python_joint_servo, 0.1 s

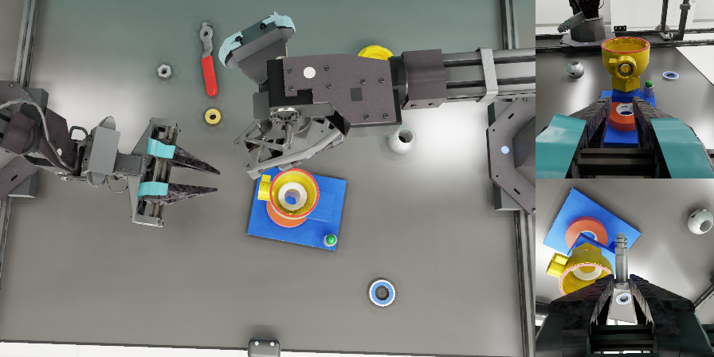R joints 4 21 -19 1 99 68, -43 -51 200, -1 -19 -98, 46 -87 17, 15. L joints -15 15 64 -9 -78 2, -77 81 134, -12 -99 -1, -99 12 0, 21. Camera -194 5 811, 18 -1 -98, 3 -100 1
right.servo_j([0.076, 0.370, -0.329, 0.026, 1.720, 1.184])
right.gripper.move(0.015)
left.servo_j([-0.266, 0.263, 1.112, -0.162, -1.370, 0.040])
left.gripper.move(0.021)

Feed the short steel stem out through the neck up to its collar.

right.servo_j([0.103, 0.369, -0.389, 0.035, 1.773, 1.016])
right.gripper.move(0.000)
left.gripper.move(0.020)
